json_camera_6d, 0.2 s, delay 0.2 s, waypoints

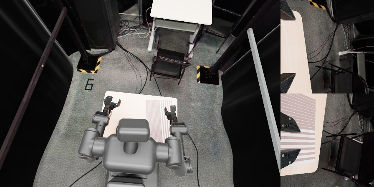R 276 147 1468, -6 -39 92, 100 -4 4, 38. L -250 43 1491, 18 -50 85, 97 24 -6, 108. Camera 1548, 2 -39 -92
{"right": {"position": [0.276, 0.147, 1.468], "rotation": [-0.019, -0.920, -0.391, 0.998, -0.039, 0.044], "gripper": 0.038}, "left": {"position": [-0.250, 0.043, 1.491], "rotation": [0.173, -0.832, -0.528, 0.968, 0.241, -0.063], "gripper": 0.108}}

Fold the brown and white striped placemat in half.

{"right": {"position": [0.313, 0.189, 1.475], "rotation": [-0.014, -0.939, -0.345, 0.999, -0.030, 0.041], "gripper": 0.038}, "left": {"position": [-0.250, 0.043, 1.491], "rotation": [0.173, -0.832, -0.528, 0.968, 0.241, -0.063], "gripper": 0.108}}
